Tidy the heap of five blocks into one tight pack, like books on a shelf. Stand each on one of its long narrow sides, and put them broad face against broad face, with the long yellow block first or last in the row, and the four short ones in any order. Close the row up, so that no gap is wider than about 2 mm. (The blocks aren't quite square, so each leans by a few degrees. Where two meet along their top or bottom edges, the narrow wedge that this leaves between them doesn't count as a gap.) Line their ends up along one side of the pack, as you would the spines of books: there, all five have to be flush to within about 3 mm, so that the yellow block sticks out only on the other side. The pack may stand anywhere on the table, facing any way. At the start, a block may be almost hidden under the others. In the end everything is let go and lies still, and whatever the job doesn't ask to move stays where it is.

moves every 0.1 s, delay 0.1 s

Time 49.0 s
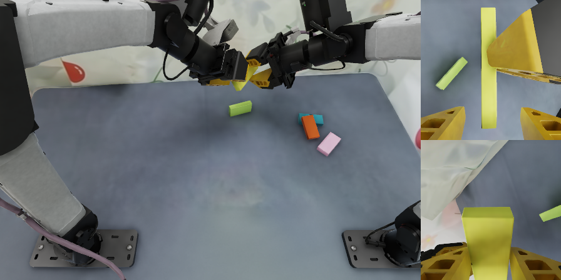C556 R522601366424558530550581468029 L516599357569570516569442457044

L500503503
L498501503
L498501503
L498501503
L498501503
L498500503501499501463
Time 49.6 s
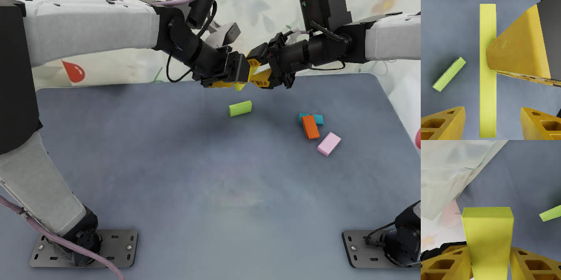C556 R522601366424558530550581468029 L517601357569570516569441458044

L498500502501499501463
L499500502501500500485
hold
hold
hold
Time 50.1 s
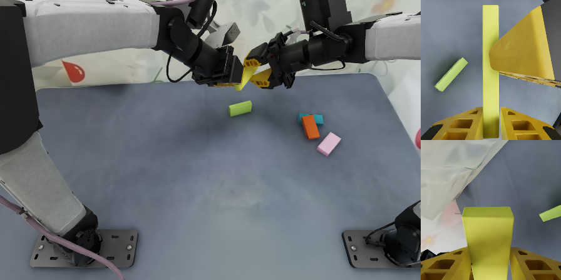C556 R522601366424558530550581468029 L516601358569571516570442458011

R500500499500500500526 L499500501501500500504
R500500499500500500526
R500500499500500500515
hold
R505499497
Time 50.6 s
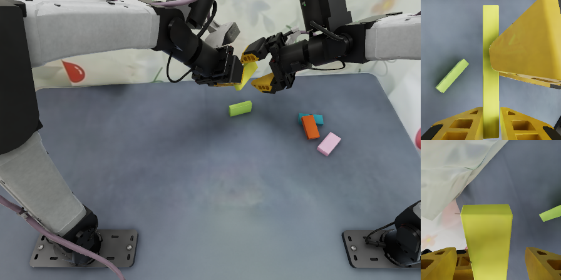C556 R522601366424558530550581468054 L516601358569571517570442458011

R509499495
R513496493
R516492491
R521486490
R524484490
R531497485501487491508 L496509506507511506490
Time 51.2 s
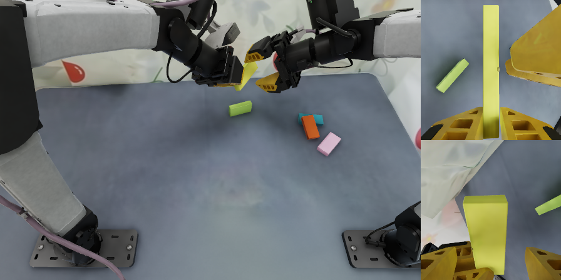C556 R525598364425559529550580466054 L516601358569571517570443457011

R536510480501475482508 L492519513515521513490
R537512486506464478511 L491523519519526516490
R534512493511458479508 L491516526523527514490
R532516495512458480510 L491510528525527513490
R533518496513460481506 L492509528525527513490
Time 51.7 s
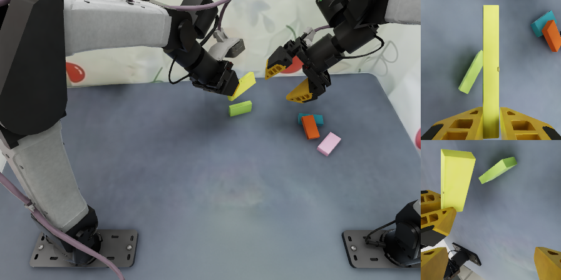C556 R539602353439579498578559478070 L513611360560580510564460434011

R537520496511459478509 L491512527524528514490
R542523494509458475507 L489515527524528515490
R542525495508460475508 L489518522521525513490
R541524493506461476505 L490521517519521512490
R543524491504460474500 L493523508513513507505
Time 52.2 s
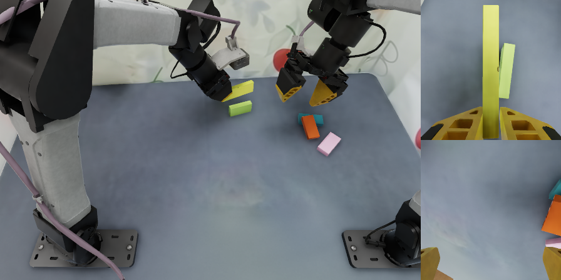C556 R552609349469593479591535522083 L510620366549586512541489409011

R544524488502458472500 L494527499508507505500
R545525487501458470500 L494524493501503504500
R547525485500459469500 L496513496
R540528484498470476500 L499503501
R530527488498481485500 L500502501
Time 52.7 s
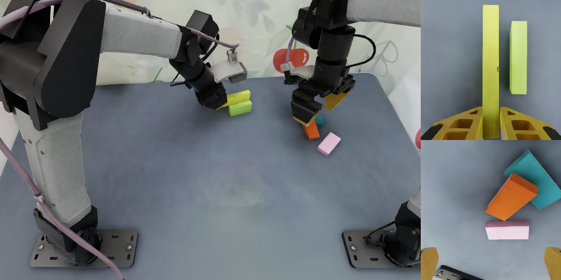C556 R565617344511597477577506563084 L508627366546587515533499406011

R520518493498490492500 L500502500
R514510493498494495500 L500502501
R510506494498497496500 L500502501
R509505494498498497500 L500502500
R508505494498498497500
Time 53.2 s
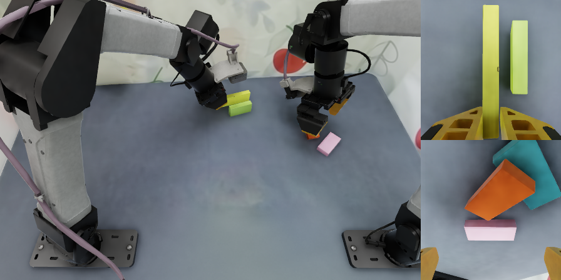C556 R569621343521595479570500571084 L508627366546588515533499406011

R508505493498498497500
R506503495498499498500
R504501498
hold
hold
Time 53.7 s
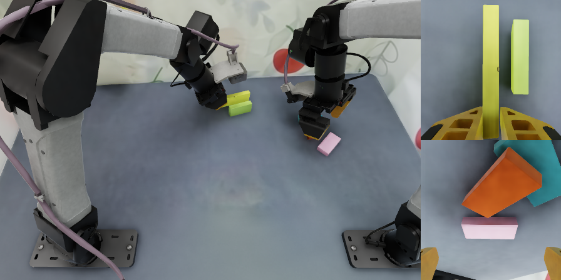C556 R571623342524594477569500573084 L508627366546588515533499406011

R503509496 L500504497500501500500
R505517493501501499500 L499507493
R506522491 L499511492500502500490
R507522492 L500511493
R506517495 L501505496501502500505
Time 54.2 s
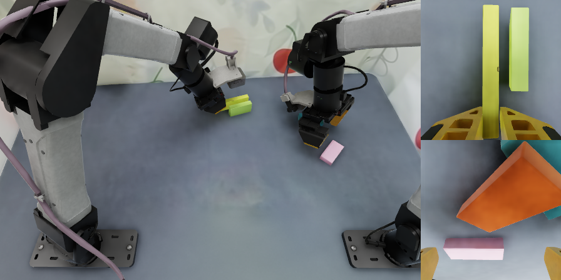C556 R572629339525594477568499573084 L508630365546588515533499406011

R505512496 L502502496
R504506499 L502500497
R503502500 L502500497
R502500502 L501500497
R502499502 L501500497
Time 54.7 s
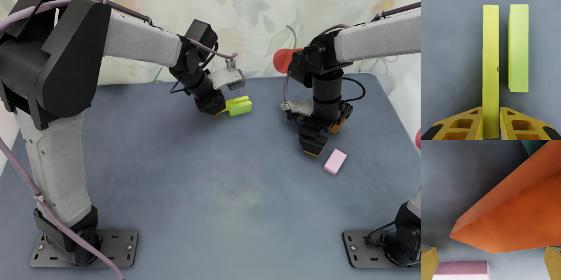C556 R573634338525594478568499573084 L508631365546587516532500405011

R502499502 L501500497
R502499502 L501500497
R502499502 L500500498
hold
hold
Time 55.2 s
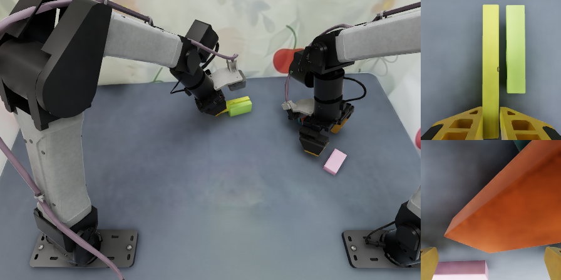C556 R574634338525594477569499572084 L508631365546587515531500405011

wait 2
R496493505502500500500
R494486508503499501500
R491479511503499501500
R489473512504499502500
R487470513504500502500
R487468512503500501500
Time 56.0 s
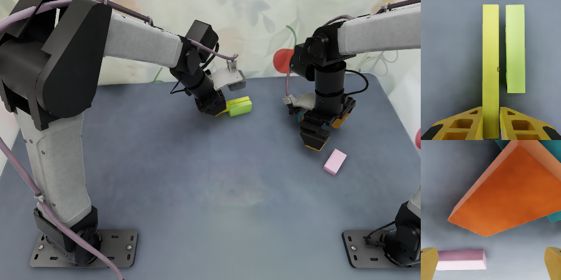C556 R573629339525594477569499572084 L508631365546587515531500405011

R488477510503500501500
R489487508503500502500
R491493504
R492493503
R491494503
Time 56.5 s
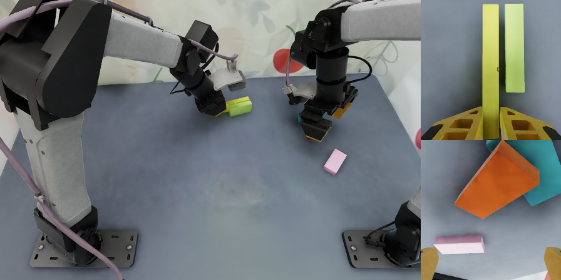C556 R572624342525594478569498572084 L508631365546587515531500405011

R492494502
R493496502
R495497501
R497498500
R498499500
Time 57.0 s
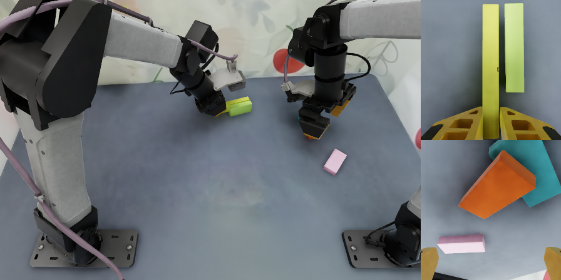C556 R571622342525595480569497573084 L508631364546587515531500405011

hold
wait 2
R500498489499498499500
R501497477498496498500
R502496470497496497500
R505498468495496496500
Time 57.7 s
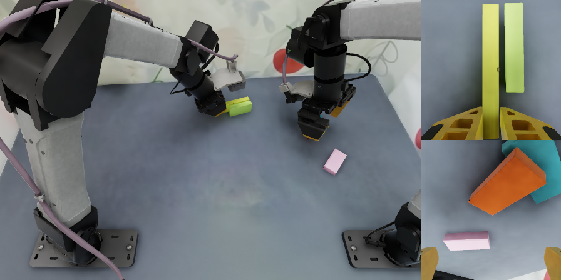C556 R569621340525595481567498574084 L508631364546587515531500405011

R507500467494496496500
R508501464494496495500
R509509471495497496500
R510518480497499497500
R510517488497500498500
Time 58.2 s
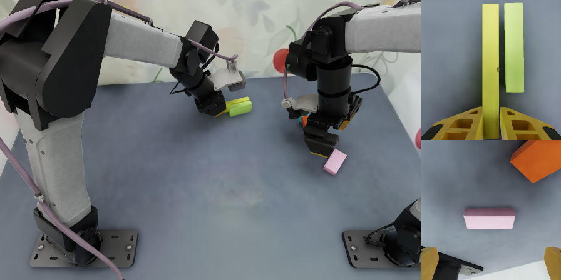C556 R570620328529593478563499578084 L508631364546587515531500405011

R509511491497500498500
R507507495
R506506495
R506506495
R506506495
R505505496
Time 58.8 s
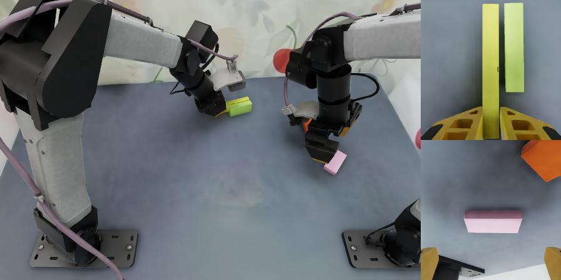C556 R571622326530592476563500578084 L508631364546588515531500405011

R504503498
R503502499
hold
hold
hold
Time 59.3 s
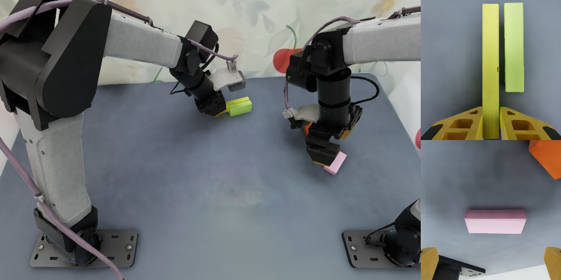C556 R572623325530592475563500578084 L508631364546588515531500405011

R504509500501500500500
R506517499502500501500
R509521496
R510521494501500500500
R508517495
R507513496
